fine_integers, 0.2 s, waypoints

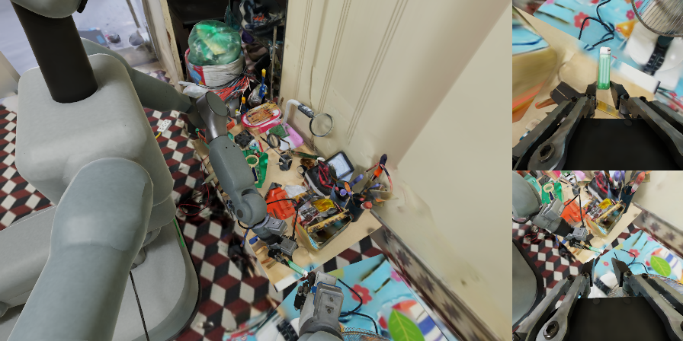R 305 -406 256, 42 44 -80, 72 -69 0, 32. L 352 -272 12, 28 -48 -83, -85 -52 1, 23. Camera 92 -487 955, 30 54 -79, 88 -47 1
30530,-40609,25594,-25383,-10857,-8522,3237,35230,-27241,1241,24073,-13440,7189,2275

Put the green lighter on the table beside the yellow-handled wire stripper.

30532,-40611,25587,-25384,-10854,-8516,3400,35080,-27270,1231,24073,-13440,7189,3387
